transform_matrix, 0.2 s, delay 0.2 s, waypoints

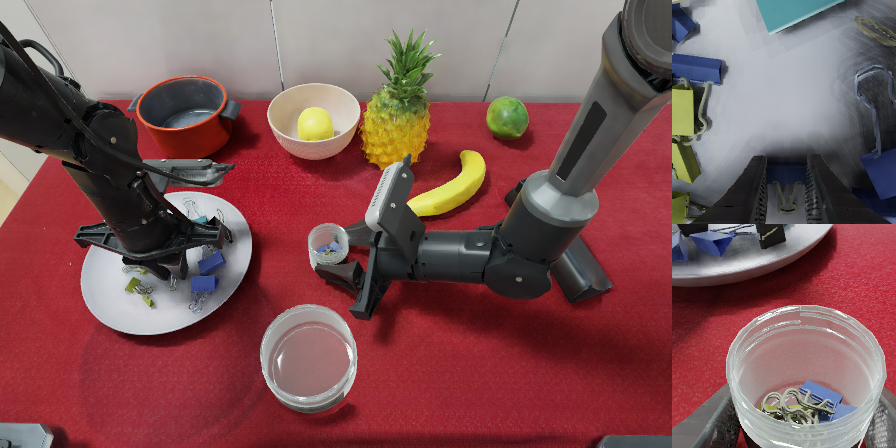R 266 -8 26, 30 85 -44, 94 -34 -1, 51. L 240 199 25, -2 0 -100, 0 -100 0, 16. Camera -2 -22 458, 59 2 -81, 2 -100 -1
right matrix: 0.155 0.942 0.298 0.266 0.408 -0.336 0.849 -0.008 0.900 -0.010 -0.437 0.026; gripper: 0.051
left matrix: 1.000 0.003 -0.016 0.240 0.003 -1.000 -0.002 0.199 -0.016 0.002 -1.000 0.025; gripper: 0.016

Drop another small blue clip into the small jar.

right matrix: 0.152 0.942 0.298 0.265 0.408 -0.334 0.850 -0.008 0.900 -0.008 -0.435 0.026; gripper: 0.046
left matrix: 1.000 0.000 -0.020 0.238 0.000 -1.000 0.012 0.191 -0.020 -0.012 -1.000 0.065; gripper: 0.009
